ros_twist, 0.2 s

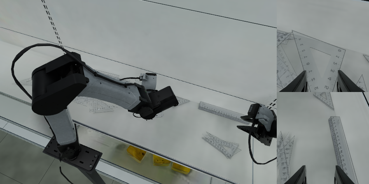R 297 -237 106, 26 73 -63, 96 -15 23, 35. L 309 136 77, 74 30 -61, 34 -94 -4, 36. Camera -122 -1 725, 54 21 -82, 37 -93 0

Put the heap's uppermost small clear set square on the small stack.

right_twist: {linear: {x: -0.009, y: 0.006, z: 0.003}, angular: {x: 0.08, y: 0.17, z: -0.01}}
right_gripper: {position: 0.035}
left_twist: {linear: {x: 0.008, y: -0.102, z: -0.011}, angular: {x: -0.01, y: -0.05, z: 0.01}}
left_gripper: {position: 0.033}
